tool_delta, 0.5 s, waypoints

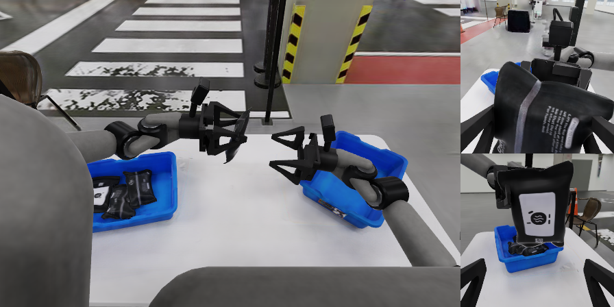R 106 380 381, -98 -8 18, 18 0 98, 89. L 23 331 401, 100 8 2, 3 -5 -100, 72. Base. Camera 623, 0 72 70, 100 0 0

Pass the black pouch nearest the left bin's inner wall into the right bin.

R500500504500500500500 L507501511506506492490 B500500500
